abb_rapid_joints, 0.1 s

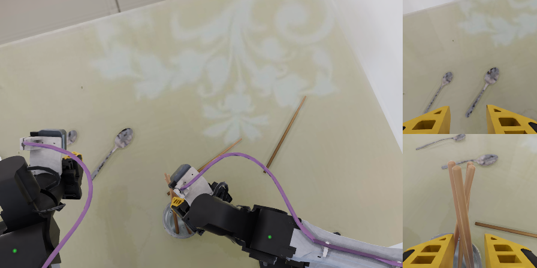R joints 61 55 38 -26 12 20, 173 10 162, 53 52 -66, 62 -78 -11, 23. L joints 6 55 56 -45 15 14, 282 218 235, 71 -18 -68, -24 -97 1, 26. Camera 51 -4 1060, 26 -5 -96, -20 -98 0
T_ROB_R: MoveAbsJ [60.6,55.1,38.4,-26.1,11.9,19.7], vmax, fine, tool0;
T_ROB_R: g_MoveTo 23.0;
T_ROB_L: MoveAbsJ [6.3,55.0,55.9,-45.4,14.9,13.7], vmax, fine, tool0;
T_ROB_L: g_MoveTo 26.1;

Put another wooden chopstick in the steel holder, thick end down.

T_ROB_R: MoveAbsJ [60.5,54.6,38.2,-24.9,11.2,19.8], vmax, fine, tool0;
T_ROB_R: g_MoveTo 23.9;
